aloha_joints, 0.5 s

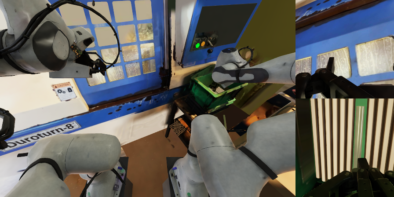R joints 87 -47 -110 -116 -72 125 -10, 537 -536 127, 11 -25 -96, -40 88 -27, 0. L joints 1 -62 9 -160 5 126 4, 349 262 399, 46 -2 -89, 0 100 -2, 88. Camera -107 -4 700, 69 0 -72, 0 -100 0
[0.017, -1.085, 0.151, -2.795, 0.080, 2.197, 0.064, 1.00, 1.527, -0.819, -1.921, -2.031, -1.249, 2.189, -0.180, 0.00]

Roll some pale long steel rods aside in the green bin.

[0.017, -1.085, 0.151, -2.795, 0.080, 2.197, 0.064, 1.00, 1.506, -0.814, -1.907, -2.021, -1.226, 2.165, -0.207, 0.00]
